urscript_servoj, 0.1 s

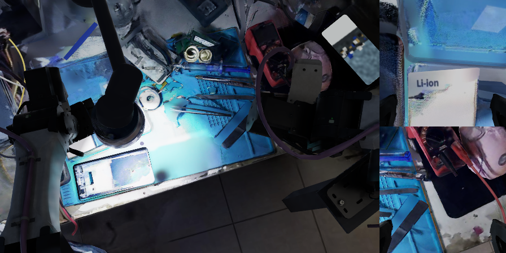R joints 41 71 45 -56 30 78, 216 -234 113, 41 -30 -86, -63 -77 -3, 89. L joints -22 127 95 -43 -3 -12, 449 139 35, 26 -4 -97, -16 -99 0, 83. Camera 141 52 875, 19 -14 -97, -58 -82 0
servoj([0.7078, 1.2467, 0.7822, -0.9689, 0.5156, 1.3684]) # right
rq_move(1) # right
servoj([-0.3819, 2.2191, 1.6570, -0.7499, -0.0581, -0.2129]) # left
rq_move(18) # left

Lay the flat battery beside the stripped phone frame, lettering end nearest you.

rq_move(0) # right
servoj([-0.3819, 2.2191, 1.6570, -0.7499, -0.0581, -0.2146]) # left
rq_move(37) # left
